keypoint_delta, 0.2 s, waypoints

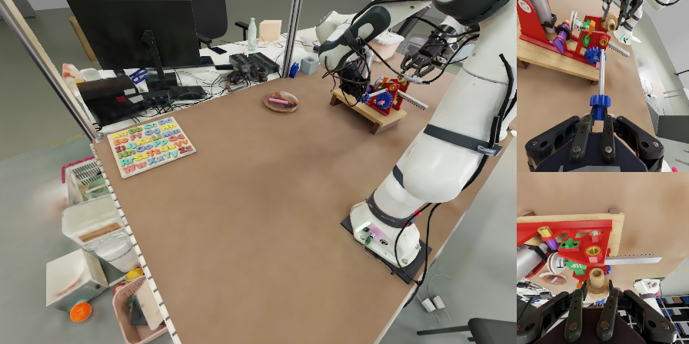R 710 425 975, -53 78 -34, 54 -1 -84, 44. L 471 457 833, 68 73 -8, 48 -53 -71, 20. Camera 669, 5 76 65, 100 -7 0

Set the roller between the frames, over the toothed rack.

R498506501521501469478502537 L500499499490512515509490486
